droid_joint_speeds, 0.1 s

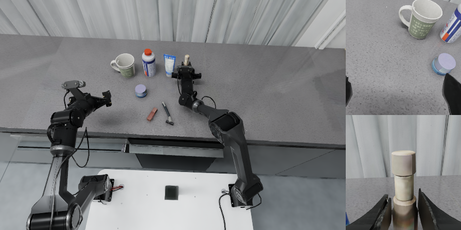R joints 30 130 -90 47 -48 -32, 580 -51 84, 100 3 0, 3 -100 -1, 27. L joints 6 56 -54 -10 39 -2, 297 309 181, 79 3 -61, 13 -98 13, 95. Camera -109 8 795, 48 0 -88, 3 -100 2

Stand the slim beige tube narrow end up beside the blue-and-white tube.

[0.00, -0.01, 0.01, 0.02, 0.03, -0.04, 1.00, -0.08, 0.02, -0.01, 0.08, 0.01, -0.12, 0.05]
